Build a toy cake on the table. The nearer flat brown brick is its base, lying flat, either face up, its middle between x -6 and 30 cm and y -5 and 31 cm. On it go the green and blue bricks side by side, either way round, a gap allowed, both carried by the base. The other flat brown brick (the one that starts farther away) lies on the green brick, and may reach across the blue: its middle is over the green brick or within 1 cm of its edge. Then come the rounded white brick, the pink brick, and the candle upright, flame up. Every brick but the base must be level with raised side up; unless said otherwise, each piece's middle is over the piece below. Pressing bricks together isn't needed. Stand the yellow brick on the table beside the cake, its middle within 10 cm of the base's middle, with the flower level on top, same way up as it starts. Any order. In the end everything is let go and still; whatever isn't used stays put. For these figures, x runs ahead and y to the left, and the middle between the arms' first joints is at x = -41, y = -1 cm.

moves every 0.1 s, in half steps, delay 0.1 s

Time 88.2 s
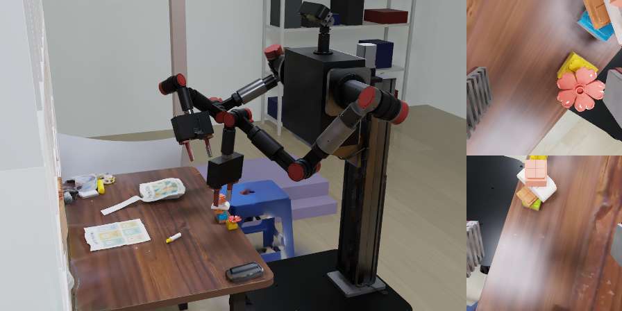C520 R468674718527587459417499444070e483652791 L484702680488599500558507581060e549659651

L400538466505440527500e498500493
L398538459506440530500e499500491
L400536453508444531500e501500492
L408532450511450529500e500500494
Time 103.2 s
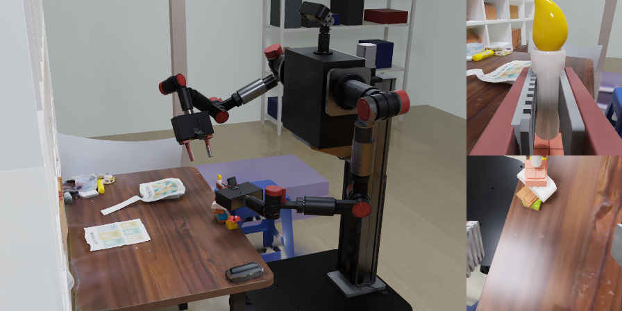C520 R468674718527587459417499444070e483652791 L484691700443502582582499557010e597683638

L504508501498500499500
L504508501
L504508501496500499500
L502508501
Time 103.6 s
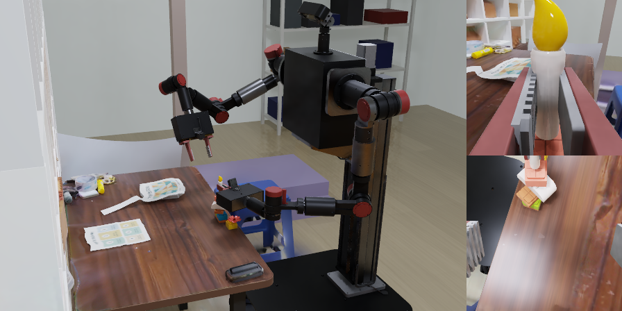C520 R468674718527587459417499444070e483652791 L484693700443503582582499557010e597683638

L502508501
hold
hold
hold
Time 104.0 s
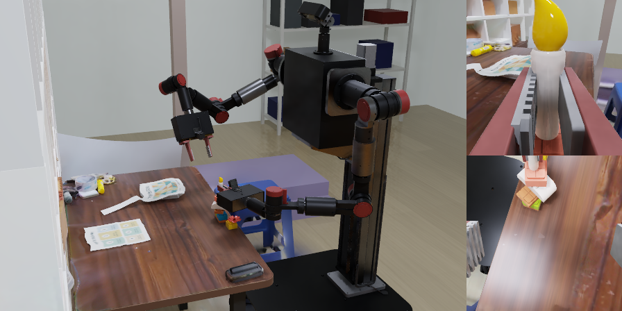C520 R468674718527587459417499444070e483652791 L485694700443504582582500557010e597683638

hold
L498502499
L495502496
L497502497
L498502499
L498504499
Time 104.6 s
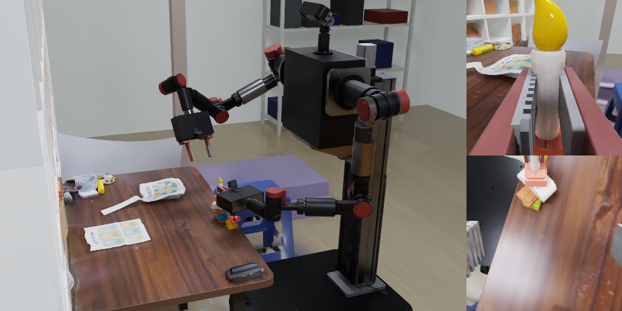C520 R468674718527587459417499444070e483652791 L484695700443504582582500557010e597683638

hold
L500502500
L500504500
L500506500
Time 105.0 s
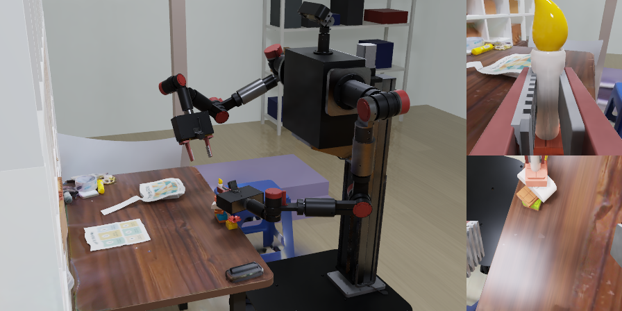C520 R468674718527587459417499444070e483652791 L484695700443504582582499557010e597683638

L500500500
L500500500
hold
hold
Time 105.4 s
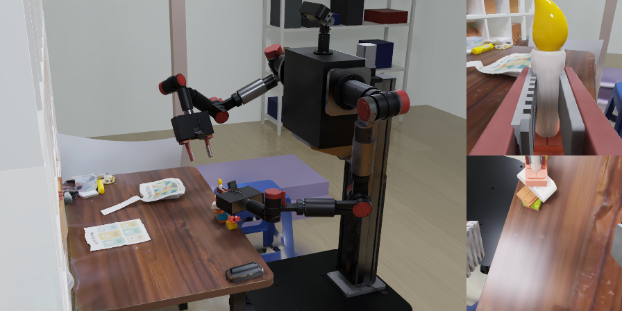C520 R468674718527587459417499444070e483652791 L484695700443504582582500557010e597683638

hold
L500496500
L500492500
L500492500
L503496499
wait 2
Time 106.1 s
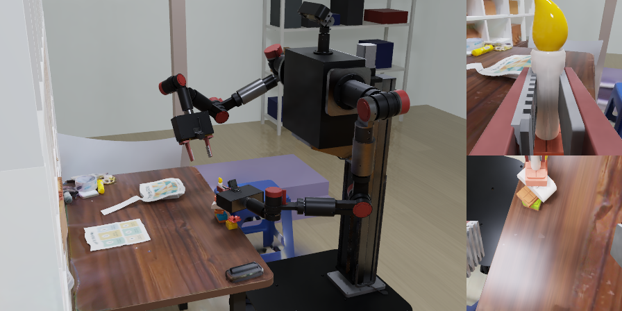C520 R468674718527587459417499444070e483652791 L484694700443504582582500557010e597683638

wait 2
L500502500
L500504500
hold
L500502500
L500504500
L498504499
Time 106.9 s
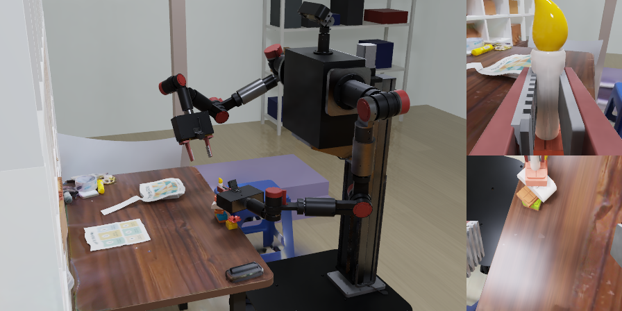C520 R468674718527587459417499444070e483652791 L484695700443504582582500557010e597683638

L500504500
hold
L500500500
hold
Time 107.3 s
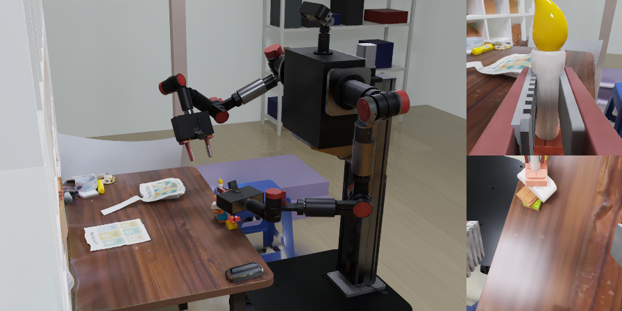C520 R468674718527587459417499444070e483652791 L484695700443504582582500557010e597683638

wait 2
L500498500
L500494500
L500494500
L497496501
L498496499
hold
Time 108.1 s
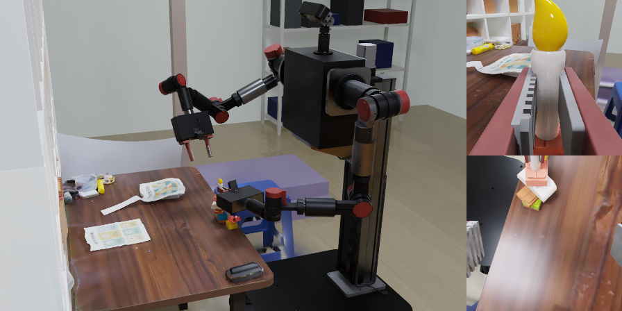C520 R468674718527587459417499444070e483652791 L484695700443504582582500557010e597683638

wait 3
L500500500
L500504500
L500504500
L500502500
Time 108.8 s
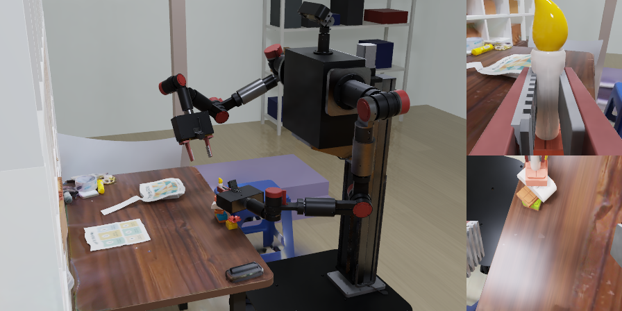C520 R468674718527587459417499444070e483652791 L484695700443504582582500557010e597683638

L500504500
hold
L500502500
L500504500
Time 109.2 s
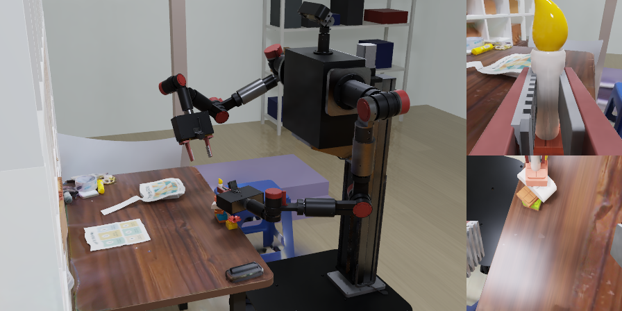C520 R468674718527587459417499444070e483652791 L484695700443504582582500557010e597683638

L500500500
hold
hold
hold
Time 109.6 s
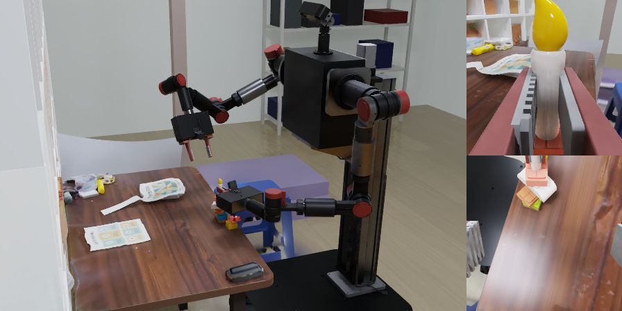C520 R468674718527587459417499444070e483652791 L484695700443504582582500557010e597683638

L500500500
L500496500
L500494500
L500496500
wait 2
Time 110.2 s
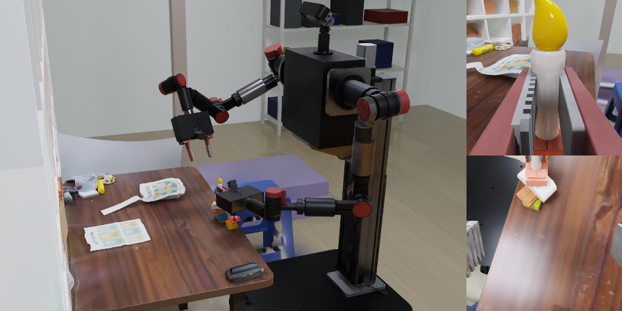C520 R468674718527587459417499444070e483652791 L484694700443504582582500557010e597683638

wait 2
L500502500
L501504498
hold
L500504500
L500504500
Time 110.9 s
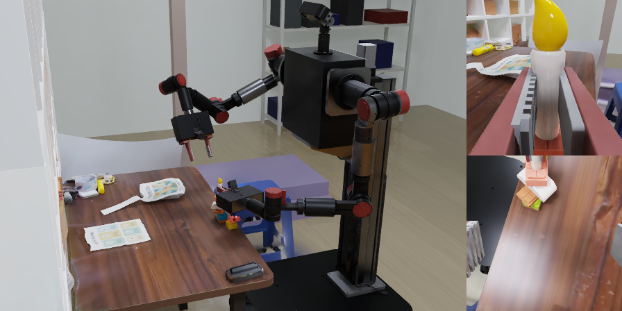C520 R468674718527587459417499444070e483652791 L484695700443504582582500557010e597683638

L500502500
L500504500
L500504500
L500500500
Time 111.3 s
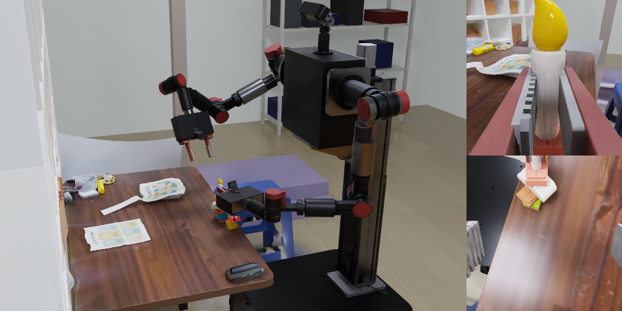C520 R468674718527587459417499444070e483652791 L484695700443504582582500557010e597683638

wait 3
L500498500
L499496502
L499496504
L496498505
hold
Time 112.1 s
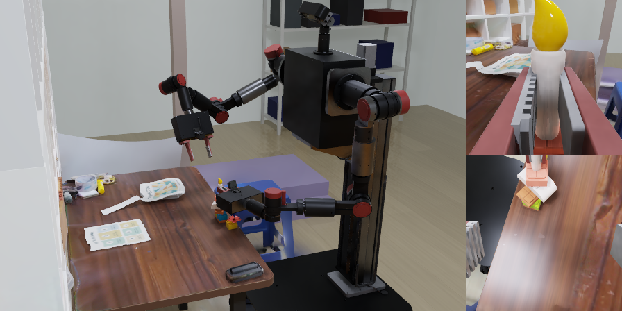C520 R468674718527587459417499444070e483652791 L484695700443504582582500557010e597683638

hold
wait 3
L500502500
L499504502
hold
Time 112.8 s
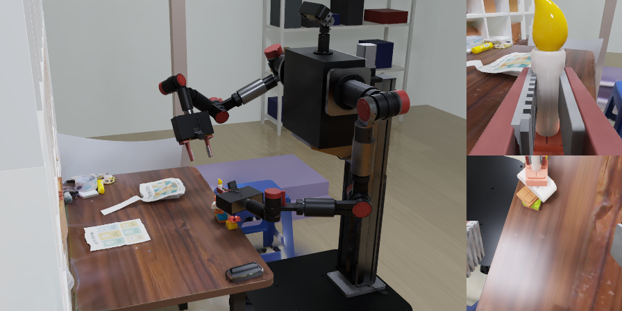C520 R468674718527587459417499444070e483652791 L484696700443505582582500557010e597683638

L500502500
L500504500
hold
hold
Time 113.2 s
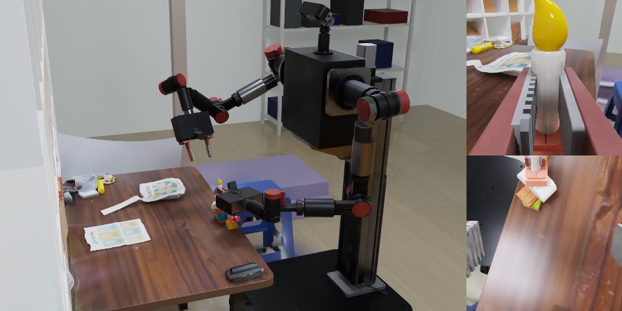C520 R468674718527587459417499444070e483652791 L484696700443504582582500557010e596683638

hold
hold
L500500500500500500520
L500500500500500500520
L500500500500500500512
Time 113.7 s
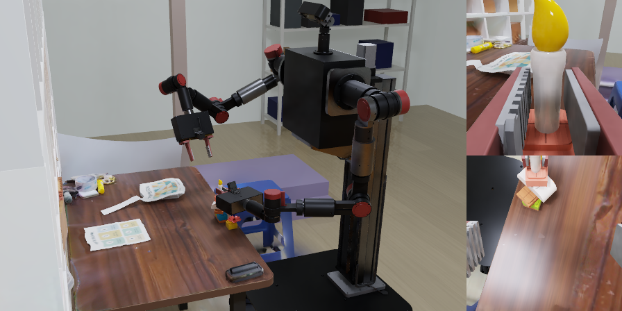C520 R468674718527587459417499444070e483652791 L484696700443504582582500557028e596683638

hold
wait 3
L505486493
L509472486
L514452479500500500540
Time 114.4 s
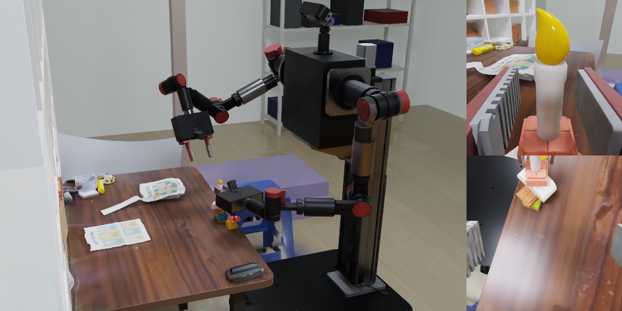C520 R468674718527587459417499444070e483652791 L484693699443504582582500557029e597683637

L516436474500500500540
L520440456499500502531
L521450442500500500519
L512472466500500500507
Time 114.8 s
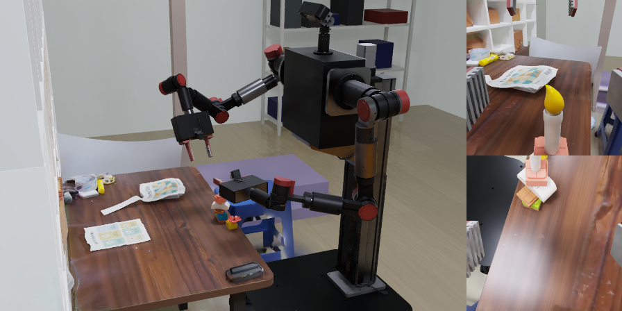C520 R468674718527587459417499444070e483652791 L488680690443503582582499557070e601683632

L503496492
hold
hold
hold
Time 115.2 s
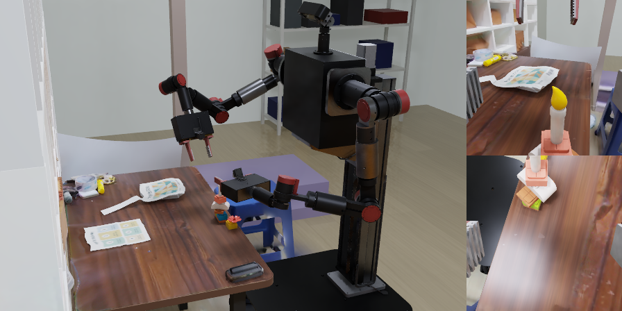C520 R468674718527587459417499444070e483652791 L489679688443504582582500557070e602683630

hold
hold
hold
hold
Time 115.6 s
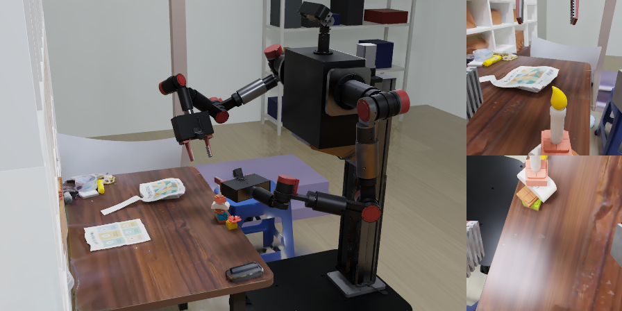C520 R468674718527587459417499444070e483652791 L489679688443504582582500557070e602683630

hold
hold
hold
hold
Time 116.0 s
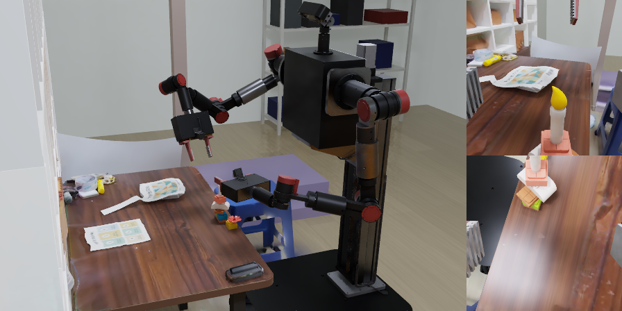C520 R468674718527587459417499444070e483652791 L489679688443504582582500557070e602683630

hold
hold
hold
hold
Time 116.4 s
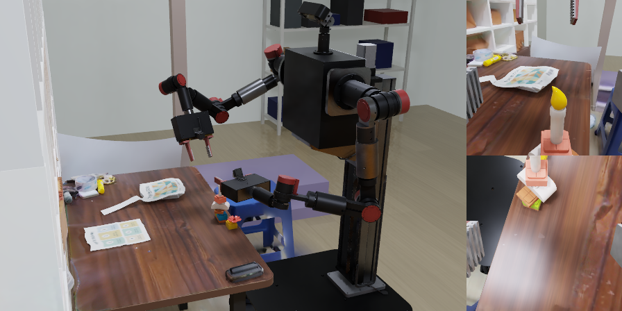C520 R468674718527587459417499444070e483652791 L489679688443504582582500557070e602683630

done
